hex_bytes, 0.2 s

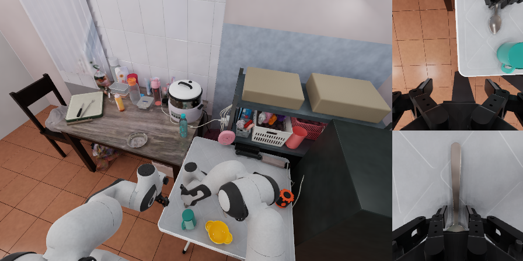R -4 1163 529, 0 100 -1, 96 0 -29, 30. L -181 980 398, 0 100 0, 94 0 -35, 85. Camera 1188, 2 72 69, 100 -3 0

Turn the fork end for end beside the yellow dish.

80D81B73580280581EA4A800800800800800800000
